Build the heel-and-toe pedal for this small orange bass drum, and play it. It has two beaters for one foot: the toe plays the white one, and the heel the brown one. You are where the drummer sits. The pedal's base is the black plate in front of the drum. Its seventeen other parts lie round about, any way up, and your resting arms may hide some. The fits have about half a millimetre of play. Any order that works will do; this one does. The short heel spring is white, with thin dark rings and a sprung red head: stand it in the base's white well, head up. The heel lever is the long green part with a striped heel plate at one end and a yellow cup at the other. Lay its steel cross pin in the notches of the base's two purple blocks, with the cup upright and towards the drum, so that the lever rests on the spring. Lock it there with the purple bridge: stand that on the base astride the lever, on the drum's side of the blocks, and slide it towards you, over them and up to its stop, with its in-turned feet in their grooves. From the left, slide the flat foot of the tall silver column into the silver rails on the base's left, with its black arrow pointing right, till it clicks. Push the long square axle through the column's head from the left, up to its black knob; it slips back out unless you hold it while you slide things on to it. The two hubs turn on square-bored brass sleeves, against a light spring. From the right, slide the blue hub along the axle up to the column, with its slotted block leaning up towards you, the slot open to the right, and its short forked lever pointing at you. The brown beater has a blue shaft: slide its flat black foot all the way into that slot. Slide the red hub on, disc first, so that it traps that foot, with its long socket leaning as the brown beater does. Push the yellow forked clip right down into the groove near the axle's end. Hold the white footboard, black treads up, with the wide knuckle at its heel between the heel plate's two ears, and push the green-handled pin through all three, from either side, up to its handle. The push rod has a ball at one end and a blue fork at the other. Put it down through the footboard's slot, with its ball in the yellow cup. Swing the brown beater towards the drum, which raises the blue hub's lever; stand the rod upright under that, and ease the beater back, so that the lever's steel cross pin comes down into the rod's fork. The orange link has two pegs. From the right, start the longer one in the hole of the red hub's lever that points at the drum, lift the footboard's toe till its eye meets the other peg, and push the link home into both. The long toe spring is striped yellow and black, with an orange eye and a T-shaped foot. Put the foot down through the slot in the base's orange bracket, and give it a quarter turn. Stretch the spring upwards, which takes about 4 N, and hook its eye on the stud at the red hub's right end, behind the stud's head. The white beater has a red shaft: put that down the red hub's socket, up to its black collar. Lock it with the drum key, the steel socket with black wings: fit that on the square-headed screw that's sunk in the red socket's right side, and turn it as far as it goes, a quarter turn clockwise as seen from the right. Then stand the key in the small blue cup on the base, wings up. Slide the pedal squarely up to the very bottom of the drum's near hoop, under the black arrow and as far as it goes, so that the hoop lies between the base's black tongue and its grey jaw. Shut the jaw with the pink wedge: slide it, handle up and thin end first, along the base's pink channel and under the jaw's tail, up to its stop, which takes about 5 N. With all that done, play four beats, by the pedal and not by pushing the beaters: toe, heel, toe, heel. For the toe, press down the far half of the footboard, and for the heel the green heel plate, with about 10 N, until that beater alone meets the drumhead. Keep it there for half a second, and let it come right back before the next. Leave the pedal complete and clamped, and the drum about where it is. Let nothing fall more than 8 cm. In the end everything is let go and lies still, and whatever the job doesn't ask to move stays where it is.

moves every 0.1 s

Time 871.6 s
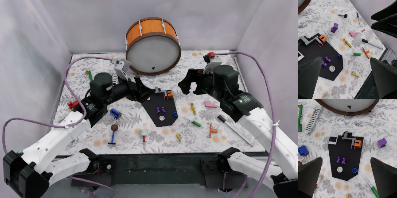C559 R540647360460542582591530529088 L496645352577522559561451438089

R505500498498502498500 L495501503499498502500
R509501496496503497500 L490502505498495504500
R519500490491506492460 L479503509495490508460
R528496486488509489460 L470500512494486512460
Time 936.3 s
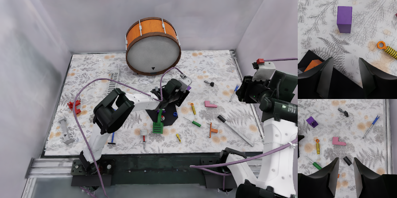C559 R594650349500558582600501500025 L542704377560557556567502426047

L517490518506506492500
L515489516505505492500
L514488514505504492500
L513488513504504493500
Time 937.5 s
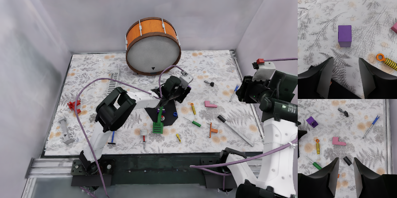C559 R594650349500558582600501500025 L546701381567550555564501423047

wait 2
L500502500
L502503501
L503504503
L505506504
L504507504
L504508504
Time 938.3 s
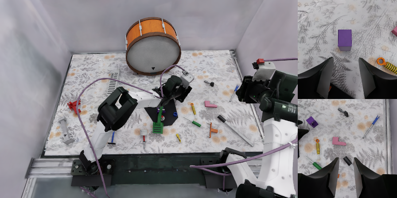C559 R594650349500558582600501500025 L548702383567549556564501423047

L503508504499500502500
L503507503
L503508503498500503500
L502510503497500503500
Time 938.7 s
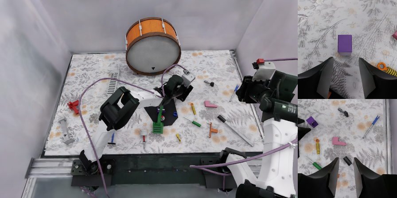C559 R594650349500558582600501500025 L550702384567548556564501423047

L502511503497500504500
L501513502497499504500
L501513502497499504500
L500513502497499504500
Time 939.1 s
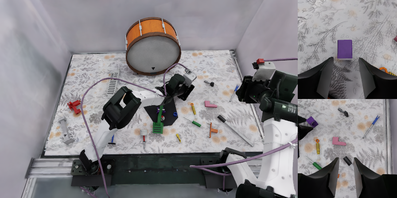C559 R594650349500558582600501500025 L552703386567549556564501423047

L501512502497500504500
L501512502497499504500
L500511502498499504500
L499511501498499503500
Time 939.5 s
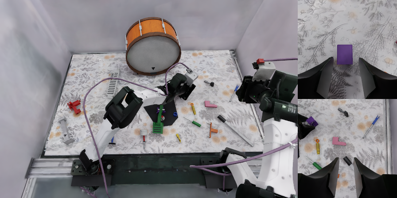C559 R594650349500558582600501500025 L554704387566550555564501423047

L499511500498499503500
L498510500498499503500
L498508500498499503500
L497507499498500503500
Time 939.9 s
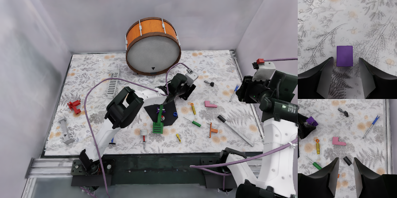C559 R594650349500558582600501500025 L554706388566551555564501423047

L496506498498499503500
L496507498498499503500
L496507498498499503500
L497506499
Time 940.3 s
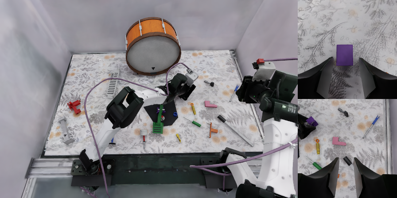C559 R594650349500558582600501500025 L554706387565552554564501423047

L498504499
L498503500
hold
hold
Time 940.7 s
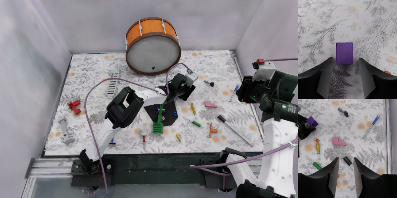C559 R594650349500558582600501500025 L553707387565554554564500423047

hold
L500500500500500500460
L500500500500500500460
L500500500500500500465
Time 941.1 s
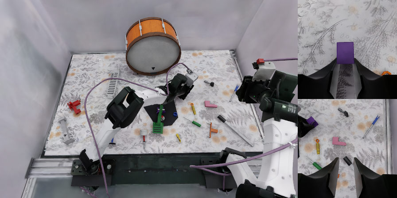C559 R594650349500558582600501500025 L553707387565554554564501423024

L500499500500500500477
L500499500500500500477
L500499500500500500477
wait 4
L500495500
L500491500
L499480499
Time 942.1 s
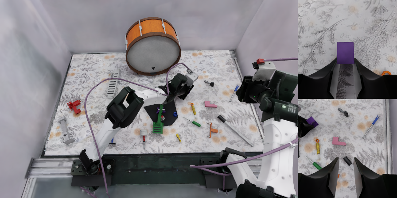C559 R594650349500558582600501500025 L553707387565554554564501423024

L498469499499500500490
L485462497495498501490
L472456496491496501490
L460454495489494501490
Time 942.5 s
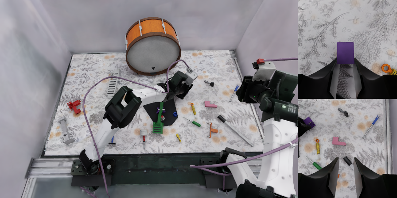C559 R594650349500558582600501500025 L549704386560561552565499424024

L453455494487492500490
L451466489485492501490
L450481480481493503490
L451491473479493504490
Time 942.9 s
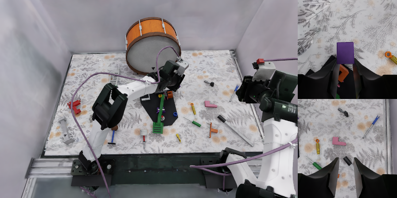C559 R594650349500558582600501500025 L536692388555566551572493431024

L450494469478493504490
L463495473483495502490
L464490472484495501490
L463487471485494501490
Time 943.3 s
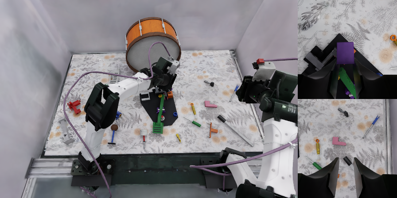C559 R594650349500558582600501500025 L525691383548576544577487438024

L457487467482493502490
L465487472486494501490
L465486471485494500490
L464489466484493501490
